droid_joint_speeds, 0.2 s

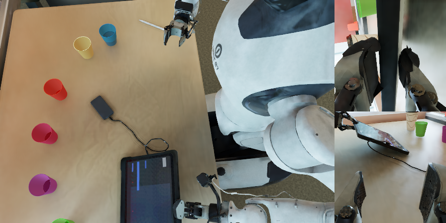R joints -69 -4 9 -97 -64 -15 -80, 214 -252 202, 37 91 20, 93 -37 1, 56. L joints -33 54 78 -116 143 18 6, 259 362 117, 92 -19 -34, -35 0 -94, 17. Camera 291 335 993, -3 -35 -94, -100 10 0

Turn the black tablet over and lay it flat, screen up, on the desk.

[0.00, 0.00, 0.00, 0.00, 0.00, 0.00, 0.00, 0.53, -0.07, 0.05, 0.07, 0.13, 0.06, 0.16, 0.05, 1.00]
